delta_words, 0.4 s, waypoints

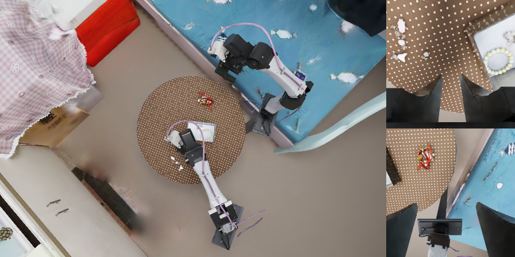R 146 1098 396, -45 88 16, 36 1 93, 87. L -19 1304 58, -26 94 21, 55 -4 84, 27. Camera 1405, -1 99 12, 100 1 0

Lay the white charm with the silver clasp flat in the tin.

R right 0 L left 55 up 1 near 84 tipnear 1 ccw 55 tipright 7 close 1
